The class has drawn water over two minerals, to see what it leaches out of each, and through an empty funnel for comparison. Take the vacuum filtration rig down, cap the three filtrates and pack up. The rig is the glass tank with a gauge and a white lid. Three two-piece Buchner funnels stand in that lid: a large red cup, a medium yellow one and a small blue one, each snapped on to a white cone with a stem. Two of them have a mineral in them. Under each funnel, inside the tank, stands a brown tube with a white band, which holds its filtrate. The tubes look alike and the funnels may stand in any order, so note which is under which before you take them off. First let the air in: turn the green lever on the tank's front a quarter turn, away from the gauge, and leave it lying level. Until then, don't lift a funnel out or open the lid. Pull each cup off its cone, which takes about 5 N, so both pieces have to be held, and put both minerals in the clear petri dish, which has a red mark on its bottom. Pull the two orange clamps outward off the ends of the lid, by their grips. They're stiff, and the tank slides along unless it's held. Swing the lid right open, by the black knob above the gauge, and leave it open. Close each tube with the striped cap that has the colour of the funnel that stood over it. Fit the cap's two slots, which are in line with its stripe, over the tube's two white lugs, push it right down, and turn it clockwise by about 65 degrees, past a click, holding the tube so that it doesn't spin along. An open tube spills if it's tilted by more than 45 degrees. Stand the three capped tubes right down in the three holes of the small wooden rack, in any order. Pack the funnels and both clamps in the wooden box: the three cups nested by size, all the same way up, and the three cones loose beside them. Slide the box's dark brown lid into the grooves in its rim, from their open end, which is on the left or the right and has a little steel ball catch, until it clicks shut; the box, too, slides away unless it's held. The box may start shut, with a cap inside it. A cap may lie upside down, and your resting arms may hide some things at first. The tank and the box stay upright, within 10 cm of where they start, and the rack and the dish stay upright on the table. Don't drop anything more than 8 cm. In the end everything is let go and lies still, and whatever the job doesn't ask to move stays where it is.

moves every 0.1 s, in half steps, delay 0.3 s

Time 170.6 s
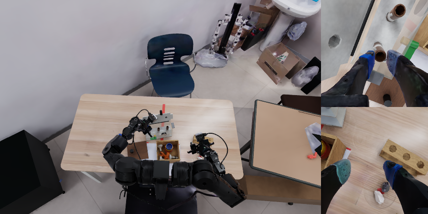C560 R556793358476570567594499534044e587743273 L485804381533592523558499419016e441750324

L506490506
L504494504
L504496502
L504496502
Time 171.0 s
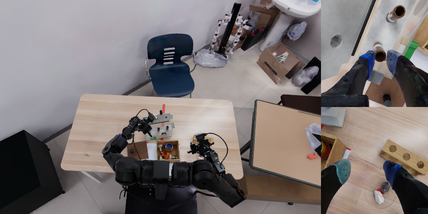C560 R556793358476570567594499534044e587743273 L485803382534591523559499419016e440750324

L504498502
L502498502
L502498502
L502498502
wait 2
R492500496504496500492 L502484502
R486500495508492500492 L502470502
R471500490516488499495 L502446502
R463504486522486497500 L502432502
R467506484516488499500 L498444502
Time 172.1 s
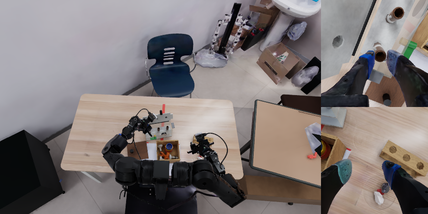C560 R555793358475569568593498536039e587743272 L485801382534591523559499419016e440749324

R467506484516488499500 L496446498
R465504486522484497500 L496440494500500502490
R467508484516486499500 L496440498
R469510484518488497500 L509450483504500498490e478476503
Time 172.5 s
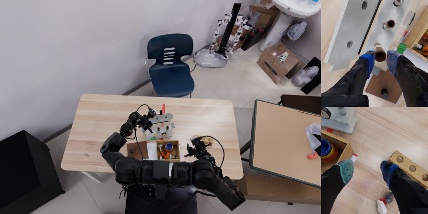C560 R548792357469559575589490544036e586744270 L487789382536590524558498419016e438747326

R461506484524484497500 L524454467506500492490e474478493
R469510484516488497500 L522468467504504494490
R475508485516490497500 L528486460505504490490
R471504490520488497500 L537498452507502486490
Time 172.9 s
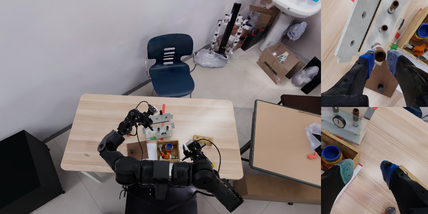C560 R540791355461547579583480552036e584745268 L489777381539588526559498419016e436743326

R467508488520486497500 L543506442507502486490
R469504492522488497500 L539524446509502485490
R469504490522488497500 L537540448509502483490e487520455
R467504490520486497500 L533552446505502484490
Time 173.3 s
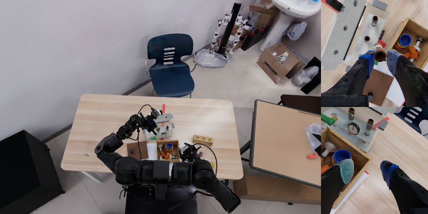C560 R534792351454537581577471557036e582746268 L497772373549582530557496418016e433744323

R474504495516490497500 L529554450503502488490
R480504501512494499500 L522552459503502490490
R482504503510496499500 L518546465502502492490
R486502503508496500500 L512540471500500496490
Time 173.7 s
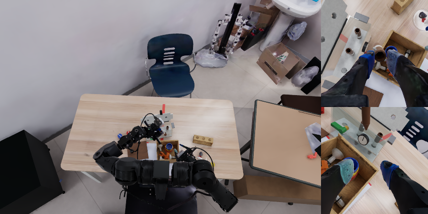C560 R527792349447527580570461560036e580749268 L506777365561570536555495417016e431747315

R488502503506496500500 L509534477500500498490
R494502502 L507528482
R494502504504500500500 L503526486500500500490
R494502504 L503524488
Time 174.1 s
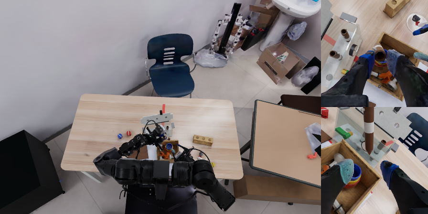C560 R523792350444522580568457560036e578751269 L510783359567564538554493416016e431750310

R494502504 L501526486500500500490
R496502506502500500500 L503522486
R496502506 L503524486500502500490
R496502504 L503520490
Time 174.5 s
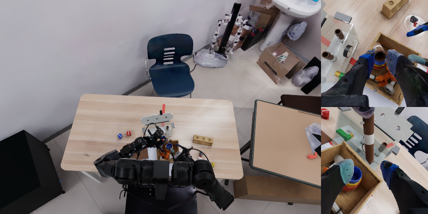C560 R522793350443521579567456560036e577752270 L512785358569561539554493416016e432751308

L498520492
L498514492
L496512494
L496512494
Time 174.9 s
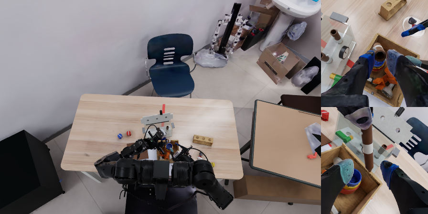C560 R521792351442520579567455560036e577753271 L513787356570559540554492416016e432752307

L498512494
L496512494
L498508496
L498506498
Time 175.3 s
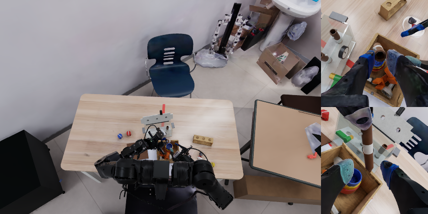C560 R521793351443520579567455560036e577753271 L513787356570559540554492416016e432752306

L498504498
hold
hold
hold
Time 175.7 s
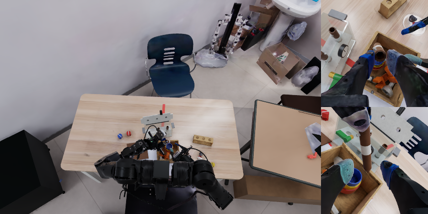C560 R521793351443520579567455560036e577753271 L513788356569560539554493416016e432752306

hold
R493506510502500500500 L500500500498494498490
R483512519 L500500500494488498490
R481512523 L500498502492484496490
R483510521 L504494500494486494490
R487508519 L502496500494486494490
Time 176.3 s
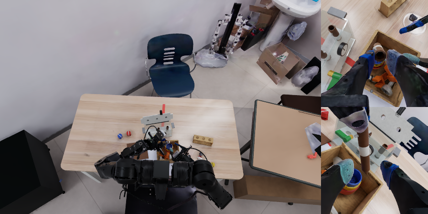C560 R520794352443520580567455559036e576754272 L512789355568561540556492417016e432752306

R487508513500498498500 L502496500494488494490
R491508511 L502496500494490494490
R494506504 L504496500496494496490
R494506506 L504496500496494496490
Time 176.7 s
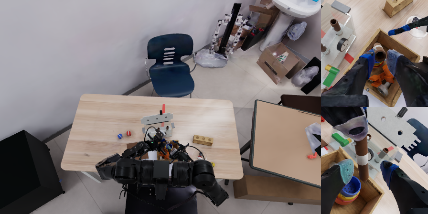C560 R517795356443518580567454558036e573757275 L512790356565562544563488423016e433754304

R492506508 L502494502496492496490
R491504511 L502496500494490494490
R494504506 L502496500496494494490
R496504502 L502496500
